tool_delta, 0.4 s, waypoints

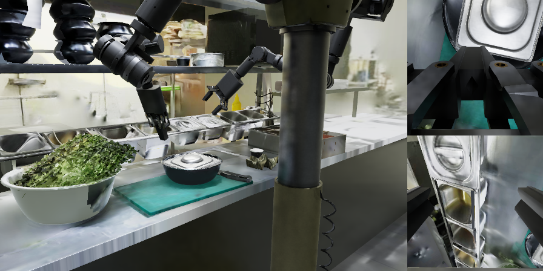R 24 165 1535, -62 72 31, 48 66 -57, 76. L -152 239 1205, 21 93 31, 82 0 -57, 0. Camera 444, 0 19 98, 100 0 0

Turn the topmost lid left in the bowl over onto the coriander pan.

R501498501500500500501 L516509560500500499500
